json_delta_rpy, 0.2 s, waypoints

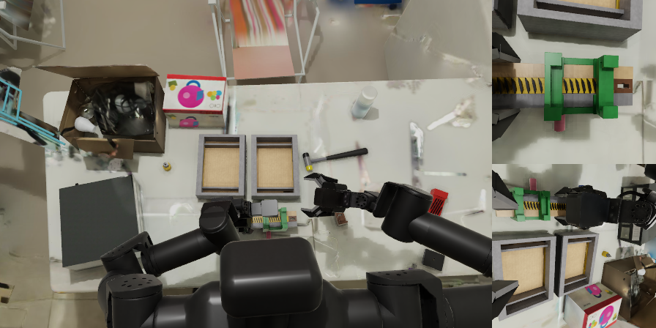R 321 -141 215, 30 66 -69, 95 -14 28, 81. L 281 25 56, 1 -25 -97, -100 0 -1, 50. Camera 36 23 1308, 33 0 -94, -3 -100 -1

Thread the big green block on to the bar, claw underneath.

{"right": {"position": {"x": 0.1, "y": -0.3, "z": -0.3}}, "left": {"position": {"x": -1.6, "y": -1.8, "z": -2.4}, "rotation": {"roll": -0.2, "pitch": 0.4, "yaw": -0.1}, "grip": 0.60}}
